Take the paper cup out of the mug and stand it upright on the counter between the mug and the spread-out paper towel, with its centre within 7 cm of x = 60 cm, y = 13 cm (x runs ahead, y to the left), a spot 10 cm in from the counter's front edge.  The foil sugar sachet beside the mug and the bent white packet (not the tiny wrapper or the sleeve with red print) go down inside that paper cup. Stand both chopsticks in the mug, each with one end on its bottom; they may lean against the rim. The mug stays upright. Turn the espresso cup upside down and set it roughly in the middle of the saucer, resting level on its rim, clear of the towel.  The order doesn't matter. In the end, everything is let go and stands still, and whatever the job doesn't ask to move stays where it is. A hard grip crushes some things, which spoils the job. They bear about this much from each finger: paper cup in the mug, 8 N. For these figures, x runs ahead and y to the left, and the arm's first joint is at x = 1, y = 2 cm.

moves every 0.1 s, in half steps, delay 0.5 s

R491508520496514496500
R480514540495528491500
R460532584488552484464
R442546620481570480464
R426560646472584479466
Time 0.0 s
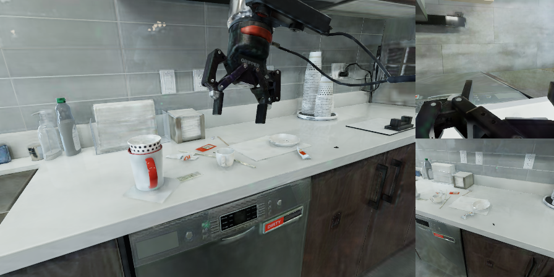C518 R514526343484593466411472464088e597431276

R414572660467592479476
R407580664461596485485
R404582664459598489495
R406586660458596493500
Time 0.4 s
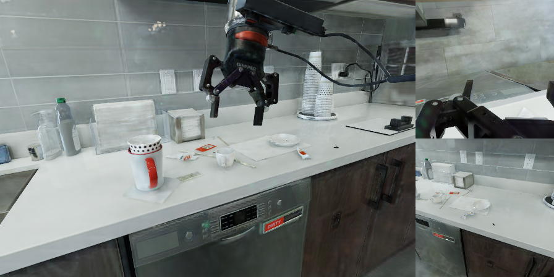C518 R512528347484593466406475478081e594431281

R404586655459594497500
R406594643463586502500
R406600631466580505500
R422596598474558505500
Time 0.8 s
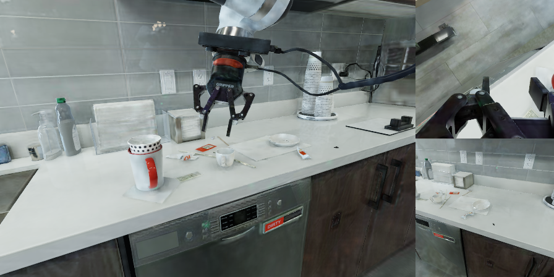C518 R502538368476589462404485525051e583434301

R435588569483540505500
R456556541490524504500
R469524526494514503500
R477500516496510501500
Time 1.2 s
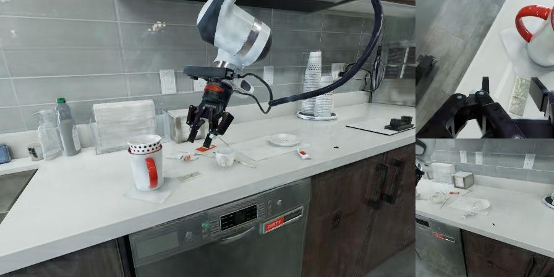C518 R491549386461583460423494563052e574443319

R481488512499508501500
R484488509499506501500
R489492505499506501500
R490496504
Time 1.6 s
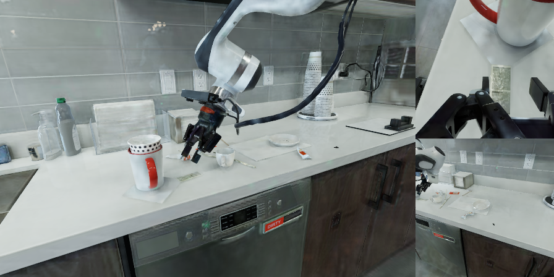C518 R483565397450578463440500580052e568453331

R494500503
hold
hold
hold
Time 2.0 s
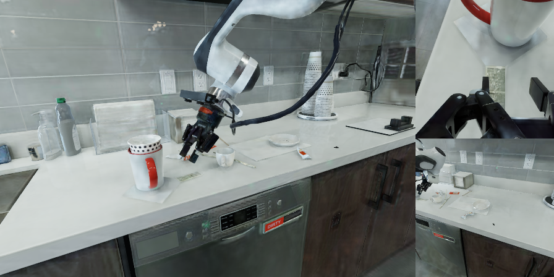C518 R481565398449578463441500581052e567454332

hold
R519516496499502499500
R533524494
R537526493
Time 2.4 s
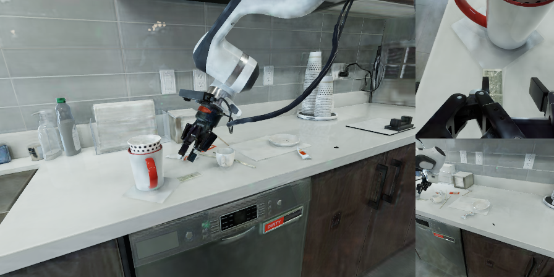C518 R480564398448577464443500582052e567454332

R531532490
R522532488501500501500
R513532488
R509530486
R506526486
R506522486
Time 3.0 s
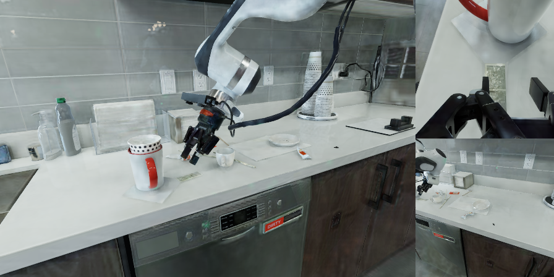C518 R482567399448578464444502583052e567455333

R505520487
R505520487
R505518487503496503500
R506514489
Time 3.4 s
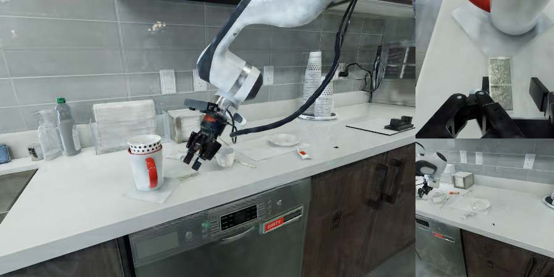C518 R483571398448578464446503584052e567456334

R507508490
R507504490
R507502490504496502500
R507500493
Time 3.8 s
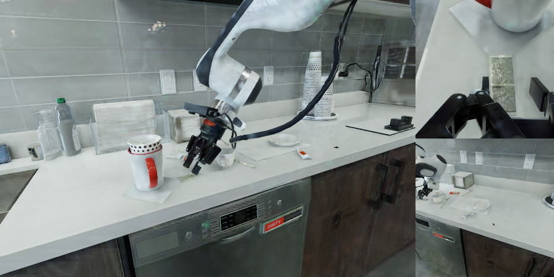C518 R483574397448577464446503584052e567457335

R507498493
R504494493
R503492494
R503492497
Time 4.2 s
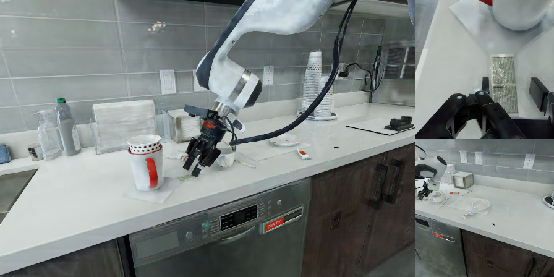C518 R483576397448577464446502584052e567457335

R501494499
hold
hold
hold
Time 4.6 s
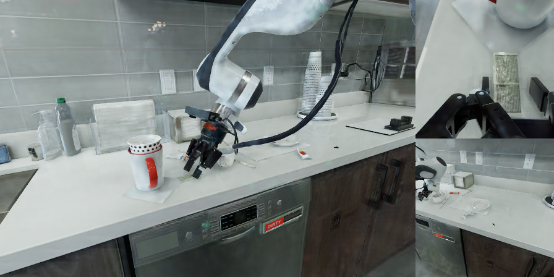C518 R483576396448577464445501583052e567457335

hold
hold
R500504503
R500506503
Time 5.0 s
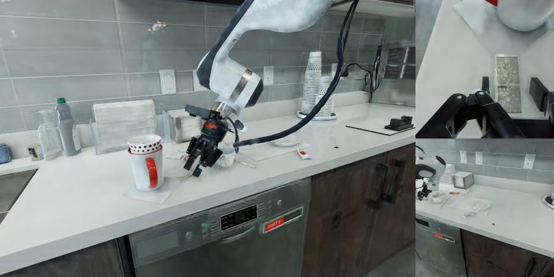C518 R484575396448577465445501583052e567456334

R500506503
R500508503
R499508501
R499510501
R499510501
R497512503
R497512503
R497512503
R498514504
R498514504
R497516506
R496516504
R496518504
R496518504
R496518504
R497518506
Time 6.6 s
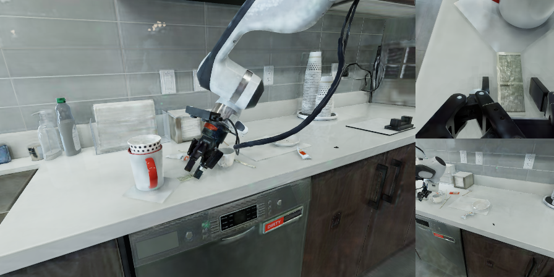C518 R484576395448578465445501584052e567456334

R497518506
R497520506
R497522506
R500500500
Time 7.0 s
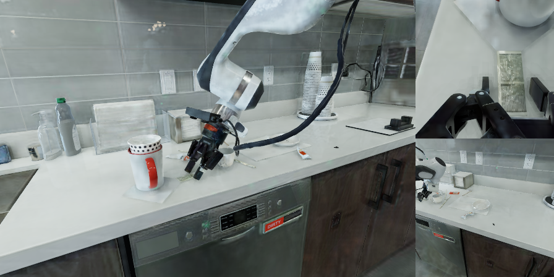C518 R484577395448578465445501584052e567456334

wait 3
R500502500500500500470
R500502500500500500470
R500502500500500500472
R501504499500500500482
R501506499500500500491
R501506499500500500491
R501506499500500500491
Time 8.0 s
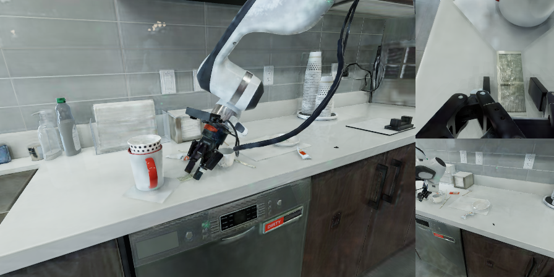C518 R484577396448578465445501584045e567456334

R501506499
R501506499
R501506499
R501506499
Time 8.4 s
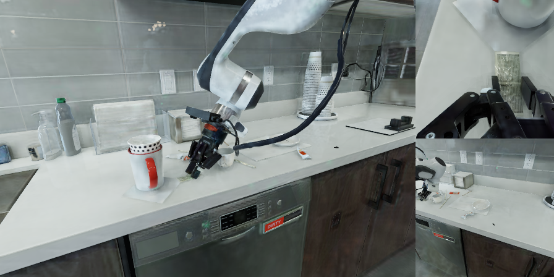C518 R484577396447578465446501584031e567456334

R501506499
R501478499500496497490
R501452499503492494490
R496402496509474486490
R492356494513458479490
R479322489521442472490
R472310491528434468490
R462316489537424466490
R457328489544418465490
R447346490551414469490
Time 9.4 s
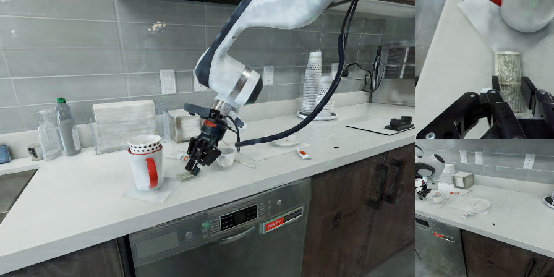C518 R484572395452580464440499580031e567454332

R437358491553410475490
R425382490556406483490
R420400490557404491490
R424466492555408498490
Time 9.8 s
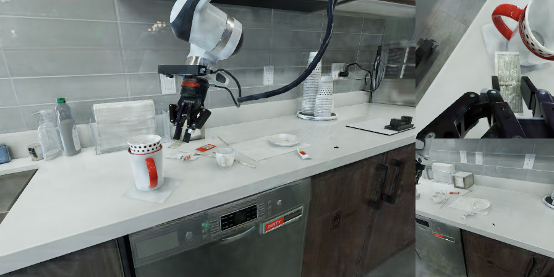C518 R478545392476591465415497552031e565449324

R427526495552412503490
R456572503538436503490
R487596507525460501490
R511568512516480499490
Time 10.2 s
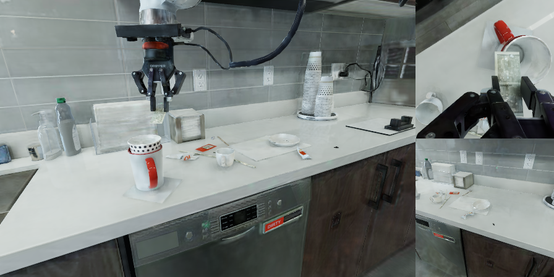C518 R468526388495599484401497513031e560448318

R518532516510490499490
R515502516507494499490
R514486517506498497490
R514484517
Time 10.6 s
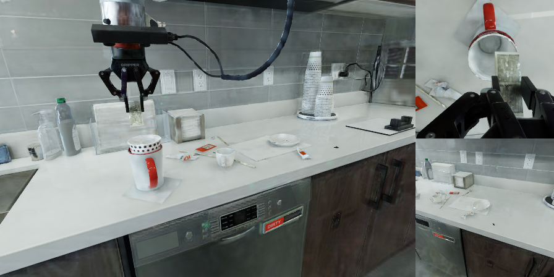C518 R453527384495599509406498466031e557447313

R515486516
R512490513
R510494507
R506498500
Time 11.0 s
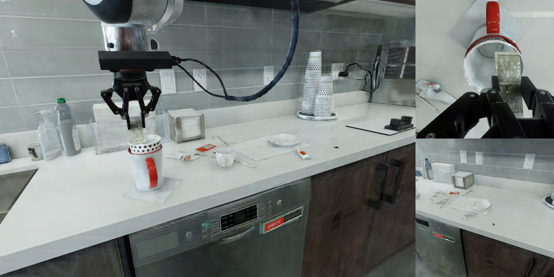C518 R453535384494599512408499460031e557447313

R503502497
R502502493
R502502496
hold
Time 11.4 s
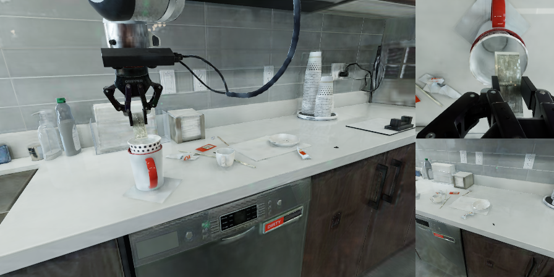C518 R454533386494599514408500460031e558447312

hold
hold
hold
hold
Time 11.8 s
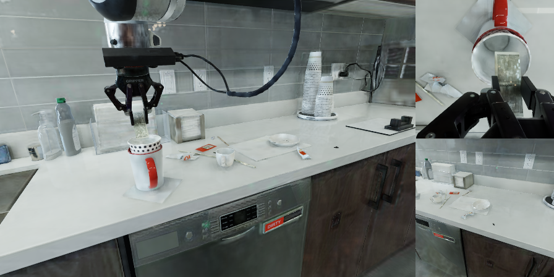C518 R455533386494599514408501460031e558446312

hold
R501520501
R503544503
R503576503
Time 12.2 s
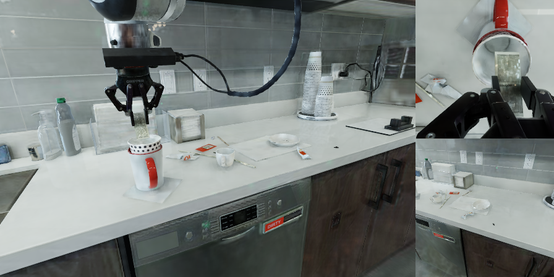C518 R455533386495599514408501460031e558446312

R498598507
R491604508
R488602511503500506490
R487570509503502506490
R488542511503502506490
R490518510503504506514
R490508510503504506507
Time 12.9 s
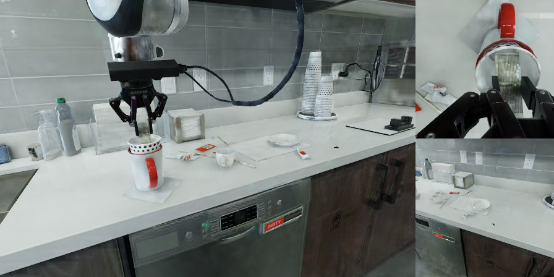C518 R457542385497599513409502459031e557447313

R490508510503504506507
R490508510503504506500
R493508507
R496508504
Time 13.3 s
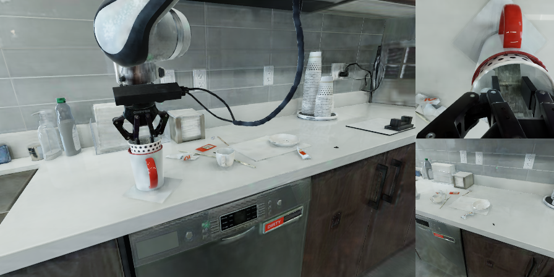C518 R457552385496599512409502458031e556449315

R497506503
R496504501
R497502500
R496500498
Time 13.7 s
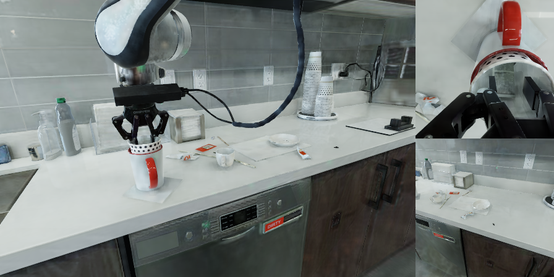C518 R456552386495599513409501459038e556449315

hold
hold
hold
hold
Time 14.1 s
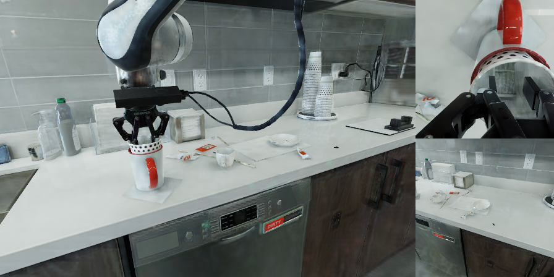C518 R456553386494599514408500460038e555450316

hold
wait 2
R499472501
R499444501
R532418511510516502540
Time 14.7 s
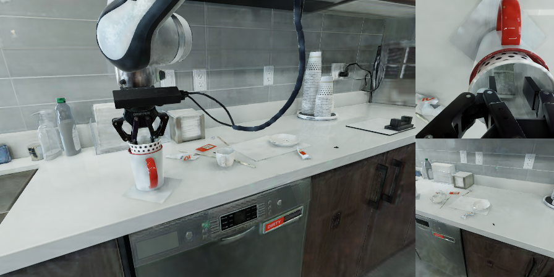C518 R456553386494599514408500460038e555450316

R569400518518532505540
R621424529530550505540
R662458535537562504531
R684504536542568501522
R688536535545568502513
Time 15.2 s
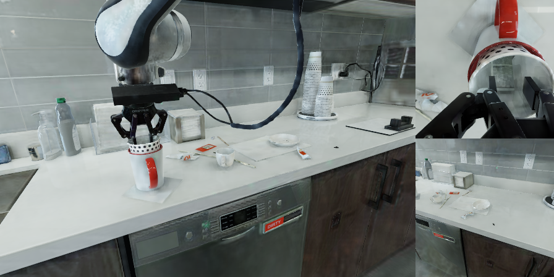C518 R455550388493599515408499461039e556449315

R680558531544566500505
R669568531541564497500
R652576533537558496500
R636582540533552494500
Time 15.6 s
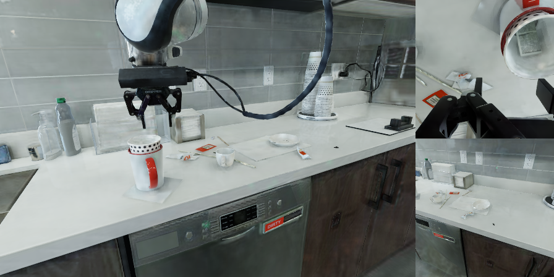C518 R464539395494596528402500481066e562443310

R603578537524538494500
R574576535516524493500
R542550521509512495500
R518526511504504496500
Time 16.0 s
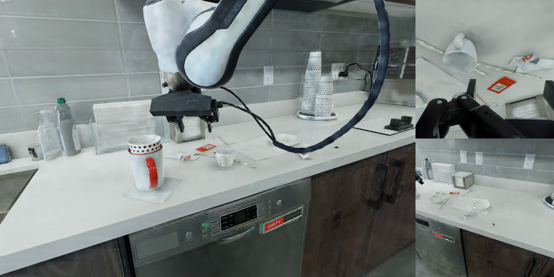C518 R493547405513585551402502522080e568439307

R504506504
R498496504
R498494504
R500496503
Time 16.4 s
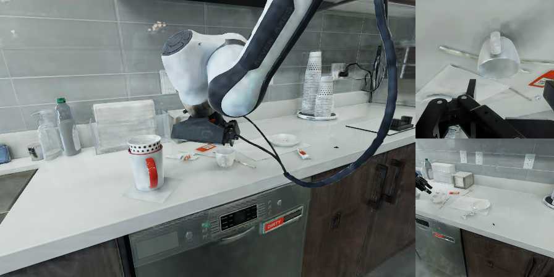C518 R509559411526578557409500541080e566441310

hold
hold
hold
hold
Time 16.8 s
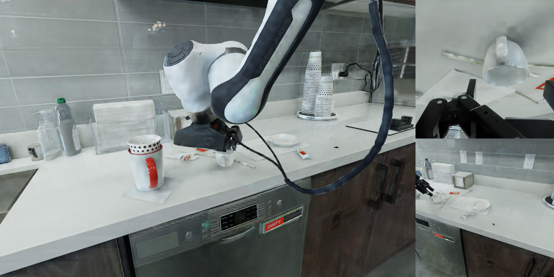C518 R510562411527578557410500543080e565442311

hold
R505520506
R509536513
R509540516
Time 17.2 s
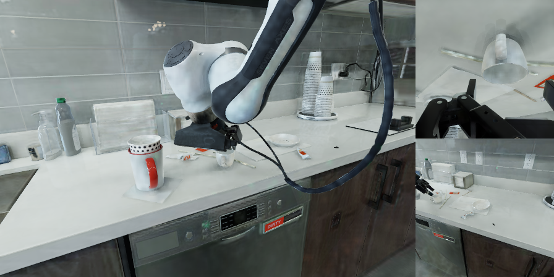C518 R510561412527577558409500542080e565442311

R509546519
R506542521
R505538523
R502532523
R501528521
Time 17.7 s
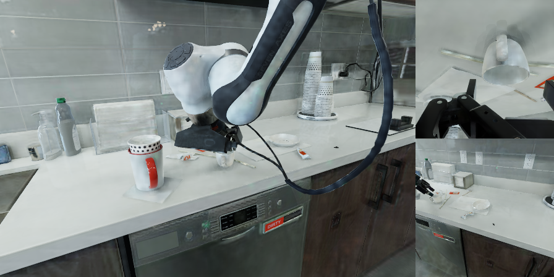C518 R511563412528577558409501542080e564443311

R501526521
R499524520
R501524521501500501500
R499520520
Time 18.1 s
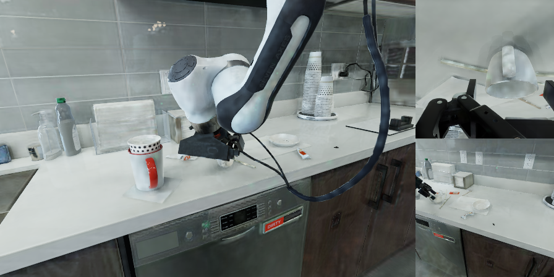C518 R513568413528577558409501542080e562445314

R498516516
R497512514
R497508511
R497506511
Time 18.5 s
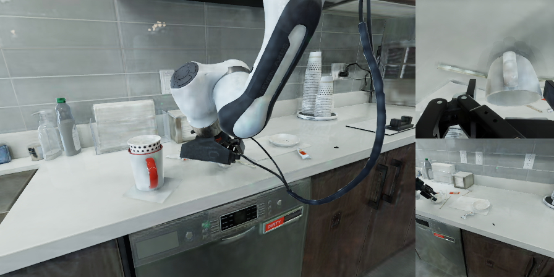C518 R513571415528577558409501542080e561446315

R498506510
R500506508
R500506506500500503465
R500504503499500501465
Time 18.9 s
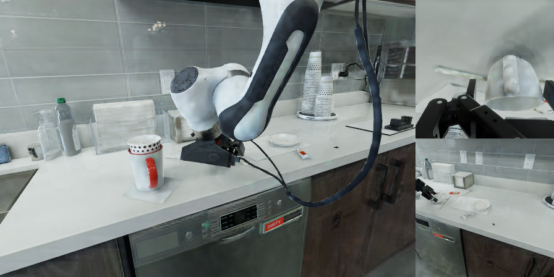C518 R513573416529576558410501543080e560447316

R499502501500500500467
R499500499500500500477
R499500499500500500483
R500498497500500500483
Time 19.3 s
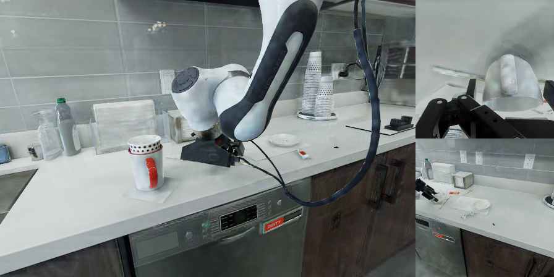C518 R513573417528576558409500543079e559448317

R500498497500500500483
R500500497
R500500497
R500500497
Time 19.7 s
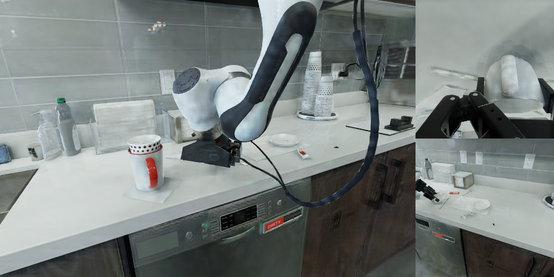C518 R513574417527577558409500543063e559448317

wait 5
R503474500496502501490
R506450503493502504490
R518434513470512515490
R532422522448518527490
R544428533432524536490
R551438540428524543490
R550460536426524547490
R540478531426522550490
R529494528427522554490
R519506532427522560490
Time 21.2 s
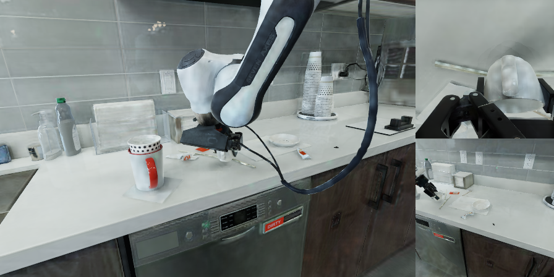C518 R514570418525584548413499548062e563446317

R513516537431522564490
R511520541434522570490
R510530546440522573490
R510536548442522576490
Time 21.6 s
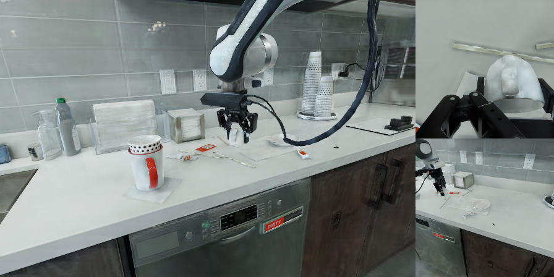C518 R525561425505600508424499565062e573446324

R501546542458516561490
R493554537472508546490
R479534525485502531490
R467508512491498520490
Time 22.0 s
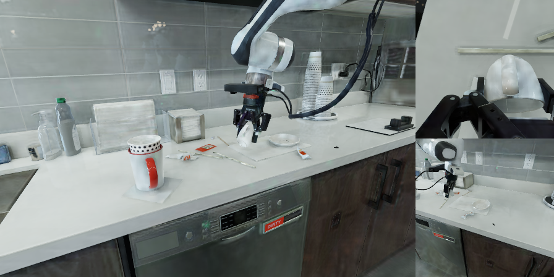C518 R532563429475594477435502576062e580455337

R467488506497496514490
R470490500498496510490
R476490498498496510490
R482490498497496508490
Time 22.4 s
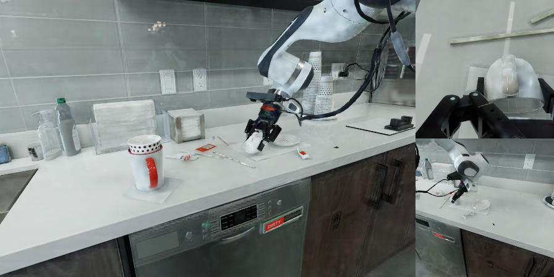C518 R538573434449578463444503583063e588468351

R484490498497496508490
R492492500500496506490
R496494501
hold
